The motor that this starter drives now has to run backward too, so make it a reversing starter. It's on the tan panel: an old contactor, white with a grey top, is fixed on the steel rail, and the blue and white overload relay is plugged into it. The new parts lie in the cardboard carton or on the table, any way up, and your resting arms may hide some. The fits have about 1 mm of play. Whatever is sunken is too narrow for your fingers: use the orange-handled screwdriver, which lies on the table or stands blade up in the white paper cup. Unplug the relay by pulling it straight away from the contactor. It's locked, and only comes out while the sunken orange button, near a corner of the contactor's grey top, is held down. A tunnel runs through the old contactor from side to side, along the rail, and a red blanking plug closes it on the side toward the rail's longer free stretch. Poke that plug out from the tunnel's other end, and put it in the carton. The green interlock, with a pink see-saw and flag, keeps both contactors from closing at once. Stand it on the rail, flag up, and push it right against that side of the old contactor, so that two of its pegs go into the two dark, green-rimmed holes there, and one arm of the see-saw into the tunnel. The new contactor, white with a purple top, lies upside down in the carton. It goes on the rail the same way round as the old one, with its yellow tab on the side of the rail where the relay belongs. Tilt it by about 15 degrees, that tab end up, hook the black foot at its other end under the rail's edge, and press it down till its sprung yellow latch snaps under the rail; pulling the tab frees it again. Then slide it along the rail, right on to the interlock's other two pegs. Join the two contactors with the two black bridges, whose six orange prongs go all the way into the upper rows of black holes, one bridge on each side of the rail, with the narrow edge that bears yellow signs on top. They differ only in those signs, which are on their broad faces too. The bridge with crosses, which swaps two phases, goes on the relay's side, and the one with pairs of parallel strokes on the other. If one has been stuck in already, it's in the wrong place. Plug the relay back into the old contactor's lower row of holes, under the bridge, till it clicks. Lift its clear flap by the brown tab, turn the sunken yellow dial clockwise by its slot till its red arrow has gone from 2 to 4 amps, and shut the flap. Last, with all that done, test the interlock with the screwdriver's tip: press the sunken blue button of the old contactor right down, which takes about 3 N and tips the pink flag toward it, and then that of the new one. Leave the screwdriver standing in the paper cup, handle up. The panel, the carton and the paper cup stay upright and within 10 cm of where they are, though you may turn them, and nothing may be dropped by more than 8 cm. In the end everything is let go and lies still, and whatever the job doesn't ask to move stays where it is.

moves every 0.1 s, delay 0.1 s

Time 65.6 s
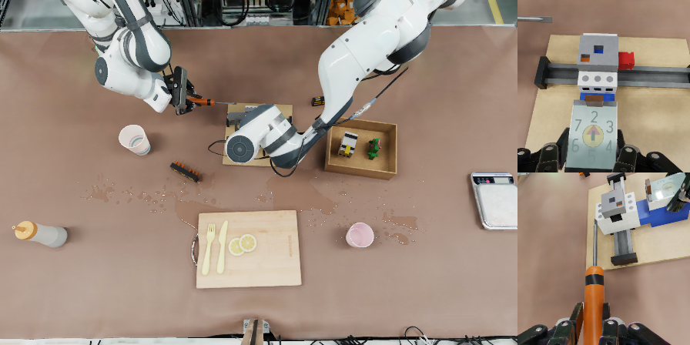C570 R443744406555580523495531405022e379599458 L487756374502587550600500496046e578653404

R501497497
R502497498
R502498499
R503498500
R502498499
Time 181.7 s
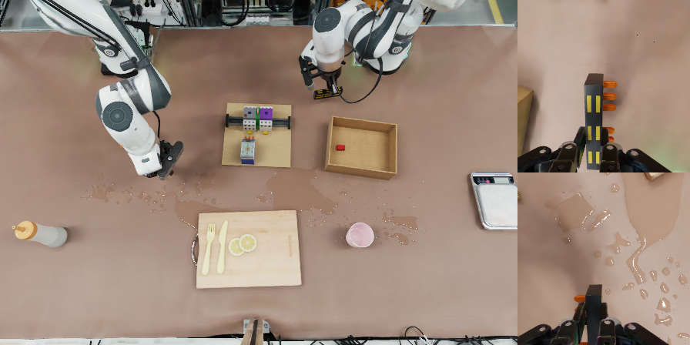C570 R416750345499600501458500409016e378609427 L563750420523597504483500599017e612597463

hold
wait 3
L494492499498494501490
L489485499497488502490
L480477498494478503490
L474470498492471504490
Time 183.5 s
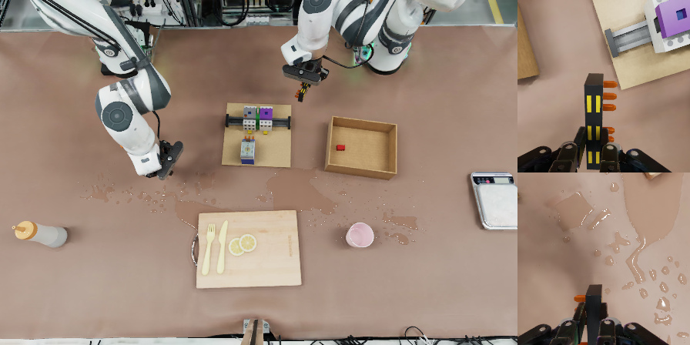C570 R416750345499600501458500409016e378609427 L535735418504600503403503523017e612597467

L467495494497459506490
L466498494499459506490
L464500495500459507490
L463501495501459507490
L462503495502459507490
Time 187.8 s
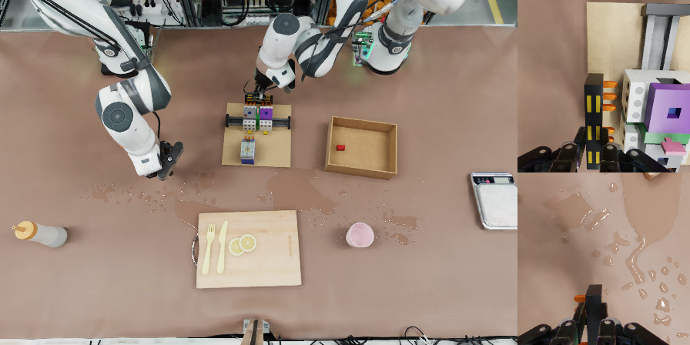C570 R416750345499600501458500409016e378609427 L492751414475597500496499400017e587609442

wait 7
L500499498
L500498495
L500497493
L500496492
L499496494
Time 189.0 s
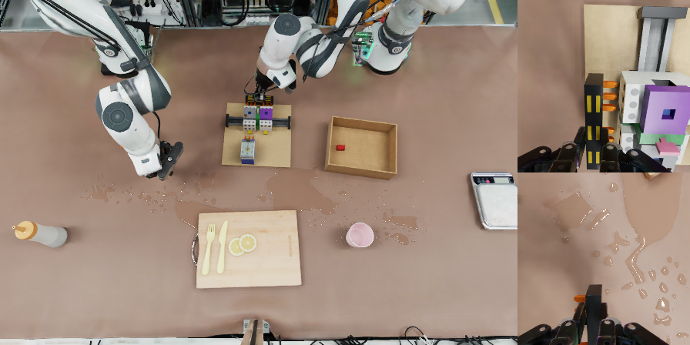C570 R416750345499600501458500409016e378609427 L493751413475597500496499400017e587609441

L498497497
L498498499
L498498500
L498498500
L498499499
L498499499
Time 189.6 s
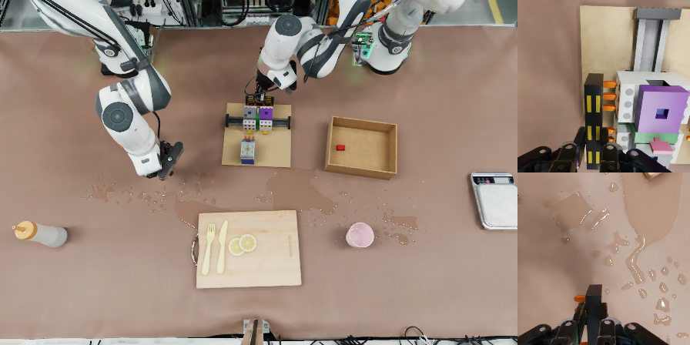C570 R416750345499600501458500409016e378609427 L493751412475597500496499400017e588609441

L497499499
L498499499
hold
hold
hold
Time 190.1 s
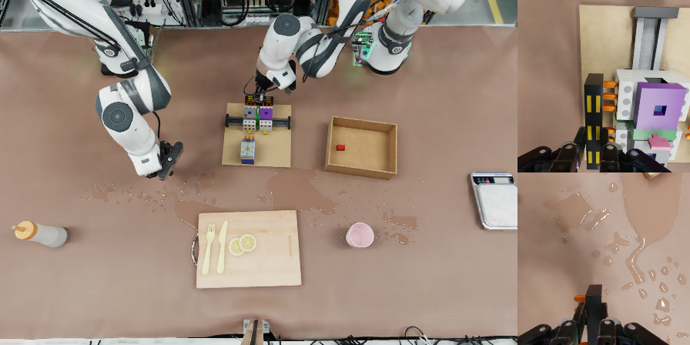C570 R416750345499600501458500409016e378609427 L493750412475597500496499400017e588609441

hold
L499502500
L499502500
L499502500
L499502500
L499502500
L498502500
L499502500
L498502500
L498502500
L498502500
L499502500
L498502500
L498502500
L498501500
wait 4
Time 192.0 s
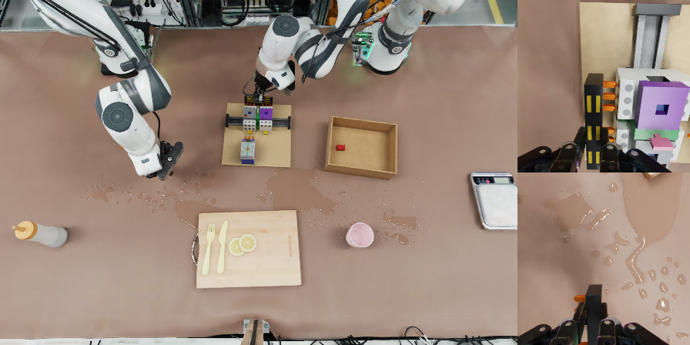C570 R416750345499600501458500409016e378609427 L492751412475597501496500400017e587609441

hold
L501500499
L501499498
L501499498
L501499497
L501499498
L501499498
L501499498e497499506
Le497499506
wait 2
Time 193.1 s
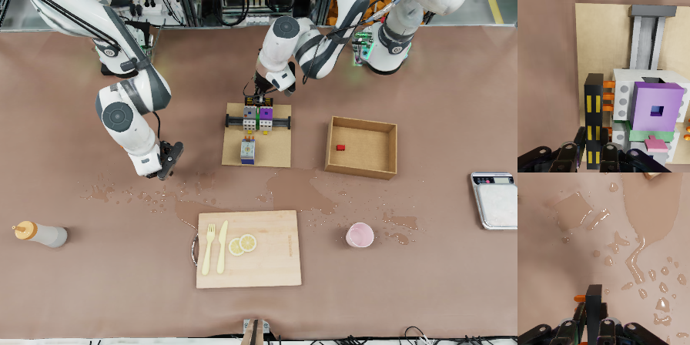C570 R416750345499600501458500409016e378609427 L492751411475597500496499400017e586609442

hold
L501499499
hold
hold
L501500499
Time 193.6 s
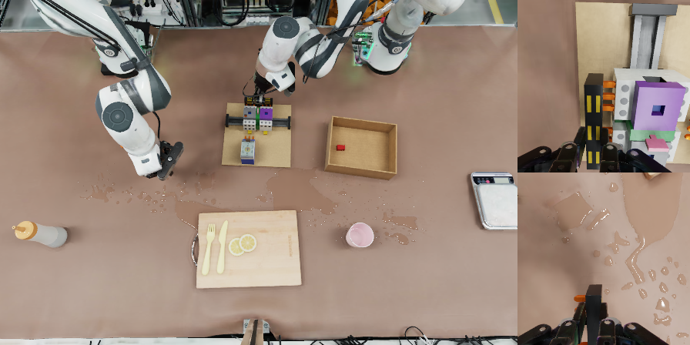C570 R416750345499600501458500409016e378609427 L492751411475597501496500400017e586609442

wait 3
L501499497
L501499496
L501499496e498499504
L501499497e498499504
L501499497
hold
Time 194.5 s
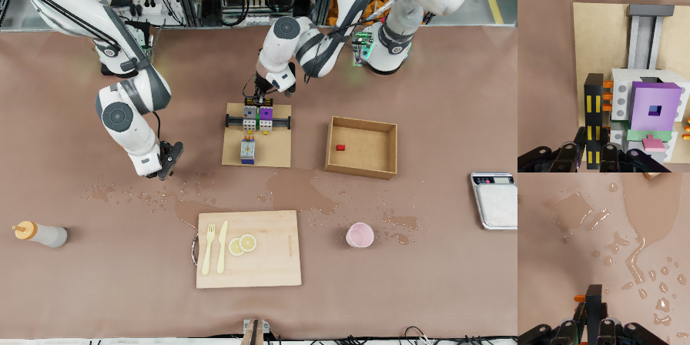C570 R416750345499600501458500409016e378609427 L492751410475597500496499400017e586609443

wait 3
L500500498
L500500494
L500500491
L499500487
L499500488
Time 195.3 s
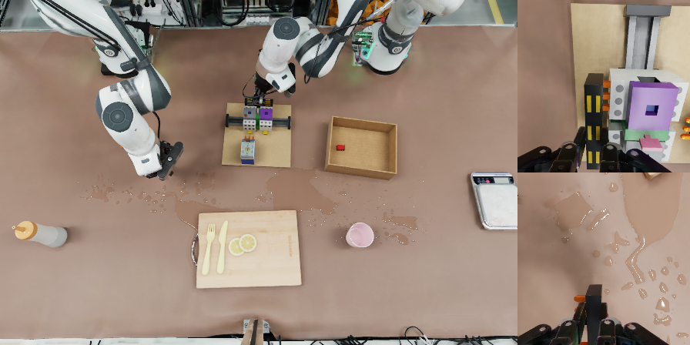C570 R416750345499600501458500409016e378609427 L492751410476597501495500400017e586609443

L499500488
L499500488
L499500488
L499500488
L500500489
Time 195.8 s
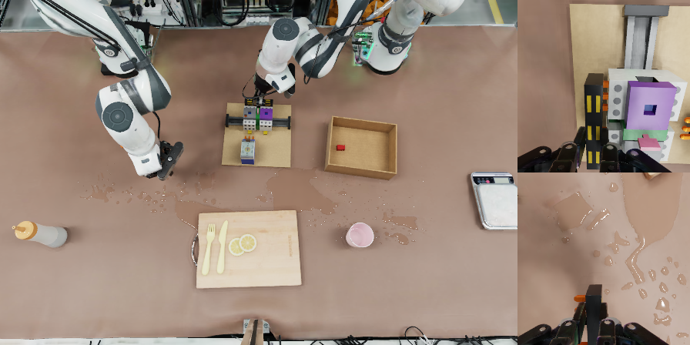C570 R416750345499600501458500409016e378609427 L492750409476597501495500400017e586609443

L500500492
L500500495
L500500495
L500500495
L500500495
L500500495
L500500495
L499500495
L500500495
L500500495
L500500495
L500500496
L500500498
L500500498
L500500498
L500500498500500500514
L500500498500500500505
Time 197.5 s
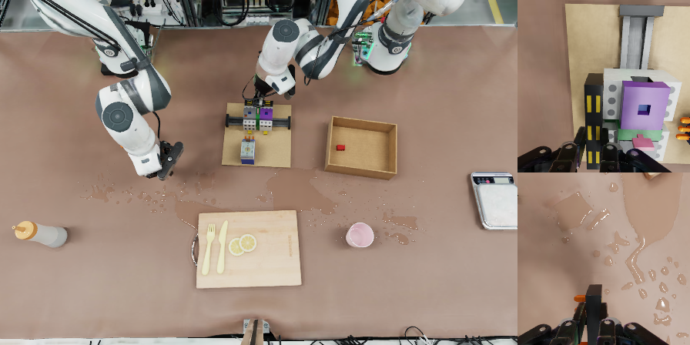C570 R416750345499600501458500409016e378609427 L492750408476597501496500400020e586609442

L500500498500500500505
hold
hold
hold
hold
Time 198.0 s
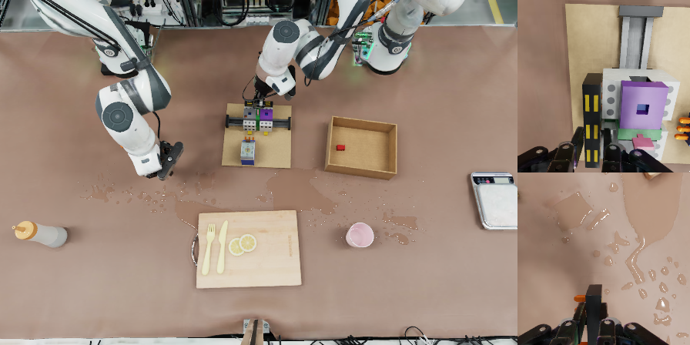C570 R416750345499600501458500409016e378609427 L492750407476597501496500400022e586609442

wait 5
L500497502
L500492502
L500488502
L500484502
R509494499500503494490 L500471501
R518488497500507489490 L502460501
R534477495500513479490 L507453490499510505515
R546467494500516472490 L513451481499518509515
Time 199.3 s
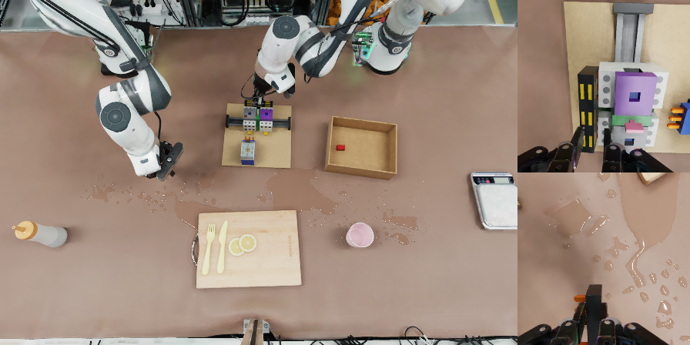C570 R420749344507600500452504412016e377609427 L491742404474596500494498400023e590607444

R553459492502518467490 L519458476499524512514
R537466494501512476490 L521472482499520510500
R538465494502512475490 L521478484498521511500
R527476495501508483490 L515485496499516508500
R538472494503510477490 L514482494498520510500
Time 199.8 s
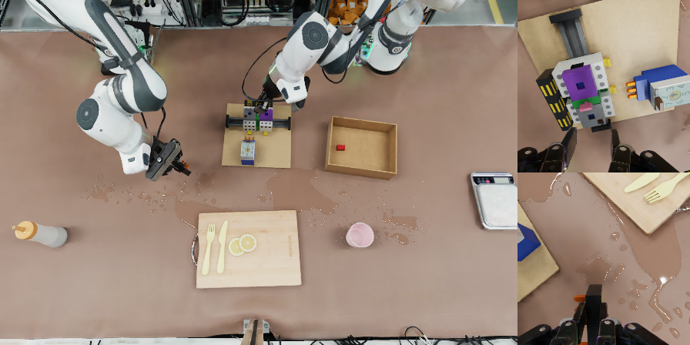C570 R435738342538592498440523423016e374607429 L496730391459591505468490406037e598603444

R529478495503507483490 L510485499499515508500
R539470492504510476490 L511478490498520512500
R548463489507512471490 L511471482495523516500
R558456487509514465490 L512465473493527521500
R562452484511514462490 L513462468491528523500
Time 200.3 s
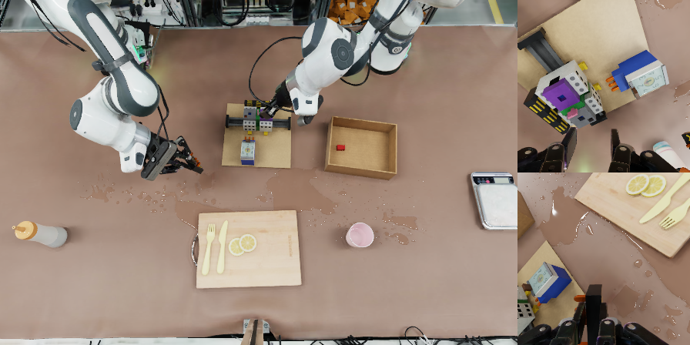C570 R450728341566575496439550438016e372607428 L502722379445582511444473422037e604602442

R564452482512513461490 L512462467490528524500
R564454480513512460490 L510462466488527525500
R565457478514511460490 L508463466487526526500
R565459476515509460490 L506464465486525527500
R565459474516508459490 L504466464485524527500
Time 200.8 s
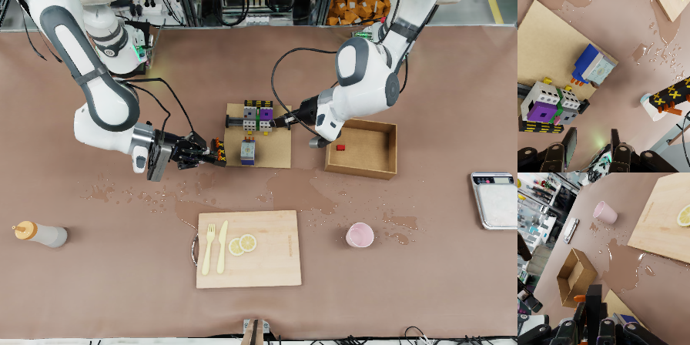C570 R469712340590543496459581457016e371609424 L510710365429568518434444449037e609603438

R564458473517507459490 L503469461485523528500
R563457471517506459490 L502470459484522529500
R560458471517504460490 L502470458483520530500
R558458471517503461490 L501469456482518531500
R547465472514502467490 L501470458482516531500
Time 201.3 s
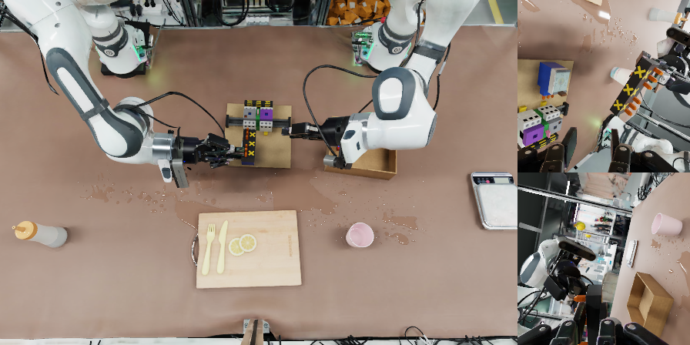C570 R491698337600499497500598480016e372619411 L516697348416547525448416486037e615607427

R537471473512502473490 L500470459483515530500
R522480475508503482490 L497476468487511525500
R512485478505503488490 L495480475490508520500
R506488481503503492490 L491487486495505513500
R504488483502503494490 L488491496499504508500
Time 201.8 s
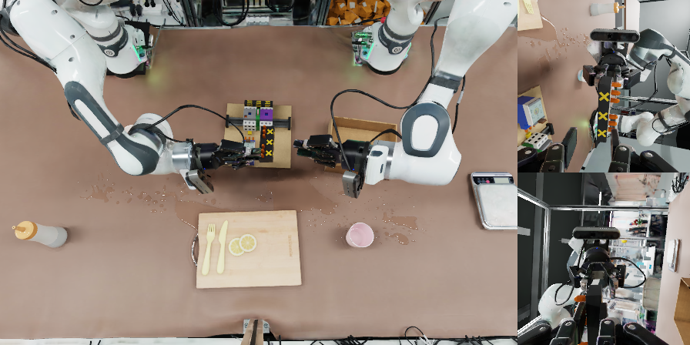C570 R499694334598481496519598489016e373629403 L521690335409529529472404510037e619614416

R503488485502503495490 L487493502502503505500
R503489486502503495490 L487494505502502504500
R503492489501502496490 L488496506503502503500
R502497492501501497490 L488496506503502503500
R502500495 L490498505503501503500
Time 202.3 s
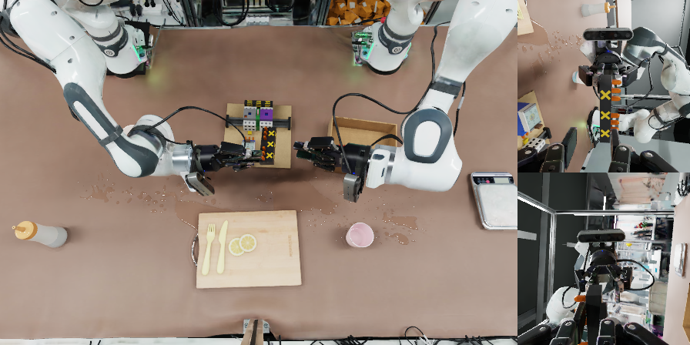C570 R499691330597477494522597490016e373630402 L519688335409526531476404511037e619616414

R501502498 L492499502
L495500500
L498500500
hold
R499498501
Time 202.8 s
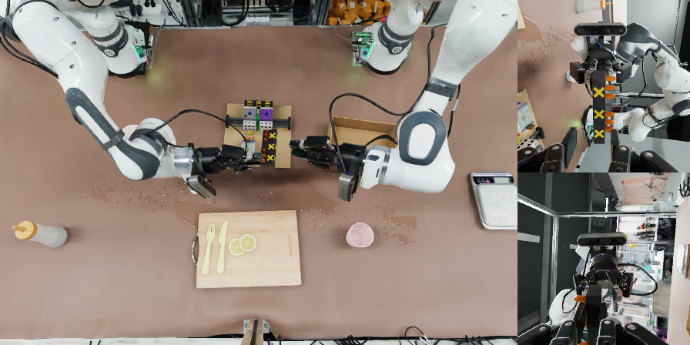C570 R500691329597476494523597490016e373631401 L517688336408524532478403509037e619617413

R499498501
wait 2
R499499502
R499499502
R499499502
R499500502
R499500502
R499500502
R499500502
R499500502
R499501502
R499502502
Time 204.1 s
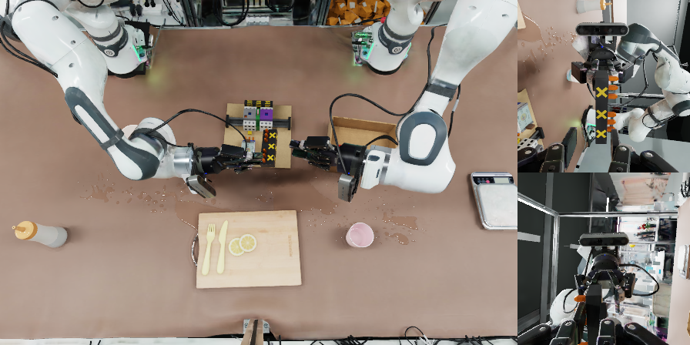C570 R500691329597476494523597490016e373631401 L517688336408524532478403509037e618617413

R499502502
R499502502 L492500503500500498500
R499502502 L483500505501499498500
L478502506
L477504505
L479506503499498498500
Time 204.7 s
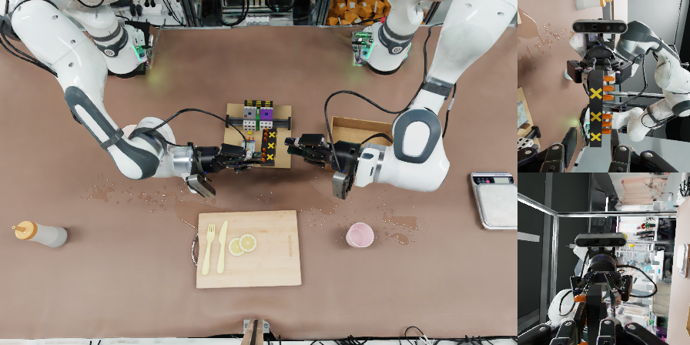C570 R499691330597476494523597490016e373631402 L512688338409524533477403508037e617617414

L482508502499498498500
L484508502
L484509502
L488508501
L492508500
